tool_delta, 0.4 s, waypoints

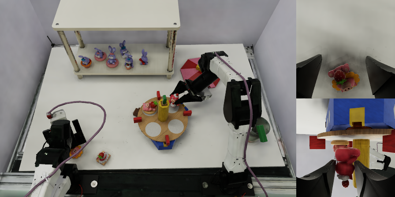R 112 816 506, -66 70 -26, 37 -1 -93, 33. L -341 896 357, -27 69 67, 93 -1 38, 82. Camera 942, -1 85 53, 100 1 0

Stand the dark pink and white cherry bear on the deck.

R490497503501492501479 L500500500500500500501
